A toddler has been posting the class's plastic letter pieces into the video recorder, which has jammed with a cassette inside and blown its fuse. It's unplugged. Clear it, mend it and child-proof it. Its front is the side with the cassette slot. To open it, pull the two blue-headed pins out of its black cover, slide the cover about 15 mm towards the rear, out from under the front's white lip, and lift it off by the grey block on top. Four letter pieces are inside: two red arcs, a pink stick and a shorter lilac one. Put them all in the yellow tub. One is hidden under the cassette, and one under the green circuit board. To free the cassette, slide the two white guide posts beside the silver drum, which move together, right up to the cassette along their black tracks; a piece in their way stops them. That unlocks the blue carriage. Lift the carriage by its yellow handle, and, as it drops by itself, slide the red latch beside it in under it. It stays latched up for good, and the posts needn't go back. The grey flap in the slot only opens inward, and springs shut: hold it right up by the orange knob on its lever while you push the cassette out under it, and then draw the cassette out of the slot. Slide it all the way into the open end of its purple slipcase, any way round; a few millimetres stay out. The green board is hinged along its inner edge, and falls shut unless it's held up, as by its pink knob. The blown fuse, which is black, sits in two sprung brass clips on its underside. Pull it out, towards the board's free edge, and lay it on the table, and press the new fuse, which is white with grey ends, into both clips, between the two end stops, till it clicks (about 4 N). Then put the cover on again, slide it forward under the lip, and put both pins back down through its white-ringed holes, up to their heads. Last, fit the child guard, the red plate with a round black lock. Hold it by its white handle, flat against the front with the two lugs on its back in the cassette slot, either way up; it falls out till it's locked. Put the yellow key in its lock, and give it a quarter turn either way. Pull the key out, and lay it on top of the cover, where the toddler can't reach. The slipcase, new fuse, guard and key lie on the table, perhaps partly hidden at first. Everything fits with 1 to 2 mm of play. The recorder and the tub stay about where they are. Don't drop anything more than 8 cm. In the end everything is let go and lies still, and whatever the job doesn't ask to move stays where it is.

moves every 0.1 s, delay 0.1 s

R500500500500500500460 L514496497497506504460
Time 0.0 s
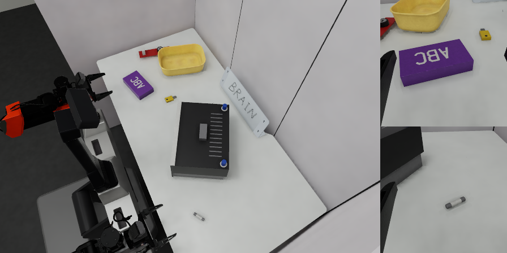C561 R486756301589499547547501411102 L410758454590501543543504410103

R500499500500500499460 L527490494495513507460
R504498505498498502460 L536493494493514512460
R508498509497496506476 L540498490494515515477
R510500510496496508489 L534501495495509514490
R511500512495495507500 L534500493496507513500
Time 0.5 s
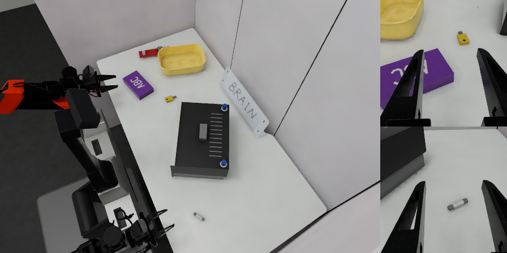C561 R488755303587503549549501413048 L422753451596513527527502404048

R513499514496495507500 L537498489497507512500
R515500516496495508500 L541496485498510511500
R510502511496497506500 L527500492499506509500
R511502512496497505500 L526501495499503508500
R514498514497497504500 L531497493500502507500
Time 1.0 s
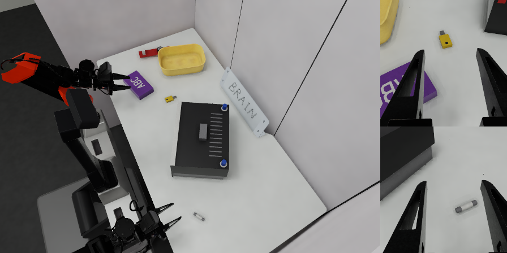C561 R493755309583513554554502416047 L437751448595527517517501401047

R517499517496497506500 L539495490500503507500
R511502512496498505500 L527499492499503506500
R511501514497497504500 L527502493499502506500
R513499516498497504500 L531500492500502505500
R517499517497497505500 L538497490500503505500
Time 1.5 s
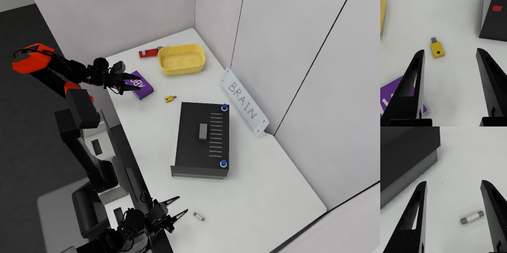C561 R499753315580520556557501418047 L451748445592536514514502401047

R512500512497498503500 L526501493500502504500
R513500511497499503500 L526502493500501504500
R515499515497499503500 L531502491500501504500
R518498518497498503500 L539497489500502503500
R511501514498498502500 L526503492500501504500
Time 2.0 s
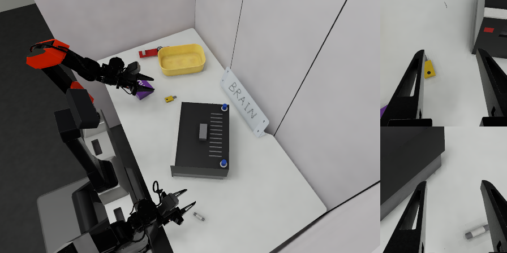C561 R505752321578525557559502419047 L465746441591540511511502401047

R511502513498498502500 L526504492500501503500
R514501515498498502500 L531504491500502503500
R517500518498498502500 L538500490500502502500
R512501513498499502500 L526504492501501503500
R511502513498498502500 L526506491500501503500
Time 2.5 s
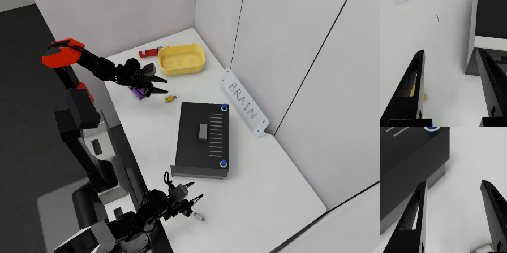C561 R512752327576529559561502421047 L480746438590543510510503401047

R514501516498498502500 L531505490500502502500
R517501518498498502500 L538502489
R512501513 L525505492
R511502513498499501500 L526507491500502502500
R514501516498499501500 L531506490500503502500
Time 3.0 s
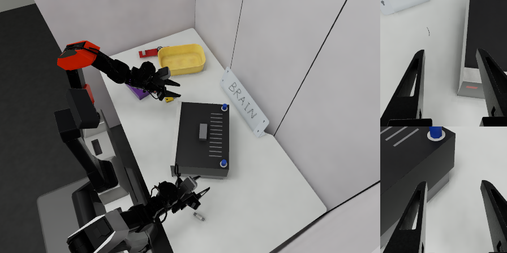C561 R517752333574532559562502422047 L492747434589545509508503400047

R517501519498498501500 L538502488499503500500
R512502513 L525507492
R511502513498499501500 L525509492500502501500
R514501516498498501500 L531507489500503500500
R516501519498498501500 L538504487500504498500
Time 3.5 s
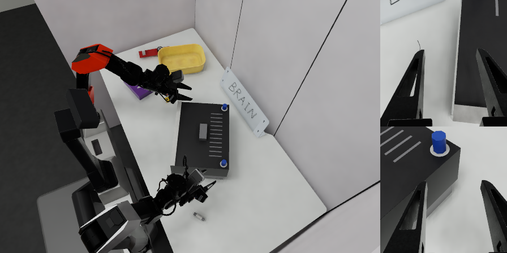C561 R524752340572534560563502423047 L507749430589546506505502400047

R511504513 L525507491
R511504513 L525510492500503500500
R514503516498498501500 L531507490499504499500
R517503519498498501500 L538505488499504497500
R511503513 L525508493
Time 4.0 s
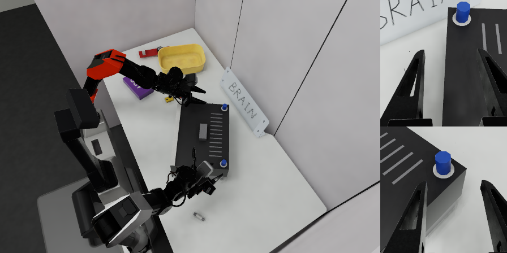C561 R529752345571536560564501423047 L520749426590543501501501400047

R509506511 L525512493500503499500
R509506511 L530508492500504497500
R510506512 L534506493499504496500
R508504510 L525509495499503498500
R508505509 L520512498
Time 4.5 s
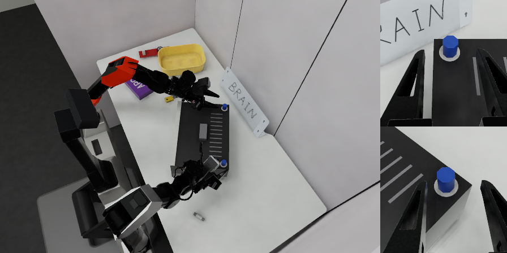C561 R535754351570537561565501424047 L535751422593537494494499400047

R508506509 L517512500
R508507509 L515510500
R506506508 L512509500
R505504506 L509507500
R504503506 L508504500
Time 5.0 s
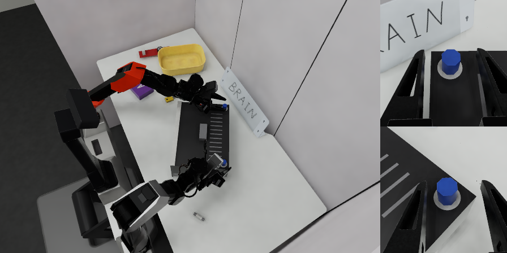C561 R538756354570537561565501424047 L542755421592538494494499400047

R504503505 L508503500
R504503505 L508503500
R504503505 L507504501
R503502505 L505503501
R502501503 L503500501
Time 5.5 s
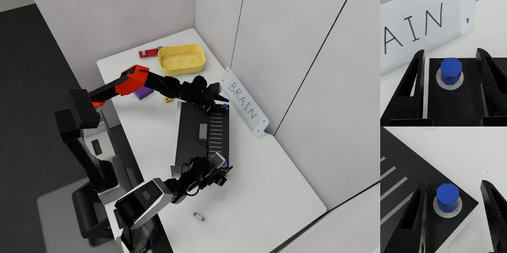C561 R540758355570538561565501424047 L545757420592538494494499400047

R501500503 L501498501
R500499502 L501497501
R500499502 L500496501
R500499502 L500497501
L500497501
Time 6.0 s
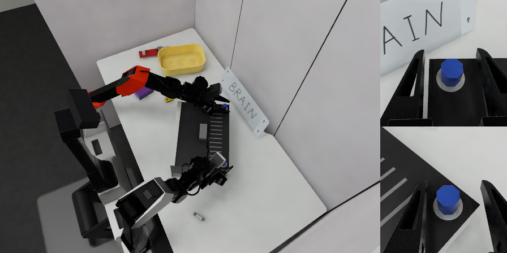C561 R540758356570537561565501424047 L546758421592538494494499400047

L500497501
hold
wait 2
R498499502499500500460 L500499500500500499460
R497499503499500500460 L500500500500500500460
R497500503500499501468 L500501500500500500468
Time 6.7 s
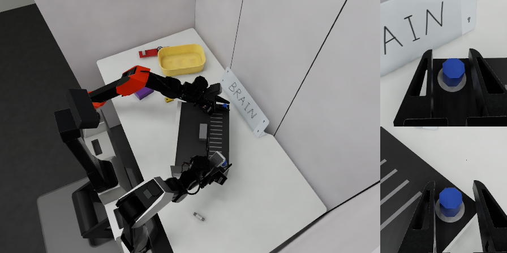C561 R540758357570537561565500424025 L546758421592538494494500400025

R499501500500500501483 L500500500500500500484
R499501499500500501483 L500500500500500500484
R499500500500500500483 L500500500500500500484
R499490500 L500487498
R499480500 L500474496
R500475497500501500490 L496471506499498501490
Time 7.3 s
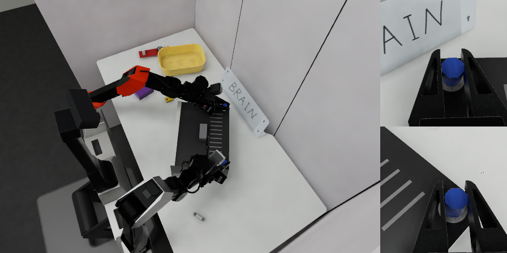C561 R540758357570539560565500424018 L546758421592539493493499400017

R502473495501501500490 L492476517498495502490
R503481487501503502490 L484487526497493505490
R504488480500505504490 L479491532496491507490
R504492476499506506490 L476490534495490508490
R503492483500505504490 L483488523497493504490
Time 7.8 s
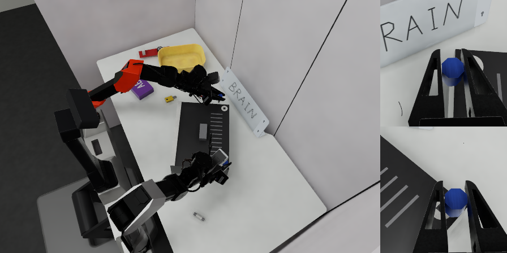C561 R540750353570543558563502423018 L540751428588547499501496400017

R503494483500505504490 L482491522497494504490
R502499479499505506490 L476497524496493506490
R503500475499506507490 L472497528496492507490
R503498481499505505490 L479493522497494505490
R502500482499505506490 L479492520497495504490
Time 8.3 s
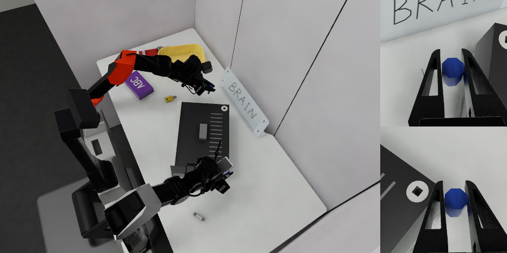C561 R541750344569552551556506418018 L530751441582557507514491401017

R500502481498505507490 L475497521496494506490
R501503478497505508490 L469500525495493508490
R501501485499504505490 L478497520497495504490
R501502485498504505490 L477497519497495504490
R499506484497504508490 L472501519496494506490
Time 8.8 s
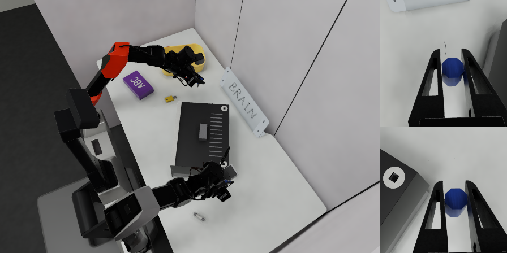C561 R541752335565562543549509413018 L518752452573567510525488404018

R501506482497504509490 L468502522495494508490
R501504487498503506490 L477499517497495505490
R501506488498503506490 L477499517497495505490
R500508487497503508490 L472504518496495507490
R501510484496504510490 L468506521495494508490
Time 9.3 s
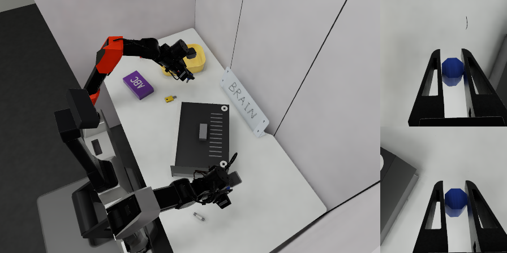C561 R540754329558572538544511411018 L505754460564576511534485407018

R501508489497503507490 L477502517496495505490
R502508490498503507490 L477502516496495505490
R501509488497503508490 L473506518495495507490
R501511486496503509490 L468509522495494509490
R501509490497502507490 L477505517497495506490
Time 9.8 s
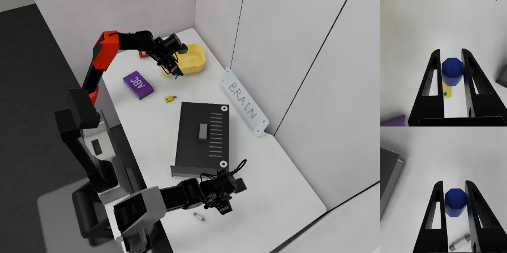C561 R540758323549581531538512408018 L492758469553584510543483411018

R501509491497502507490 L478505516497495506490
R501510489497503509490 L475508518495495507490
R501512487496503510490 L471511523494495508490
R502510491497502507490 L478508518496496506490
R502510491497502507490 L479509518497495506490
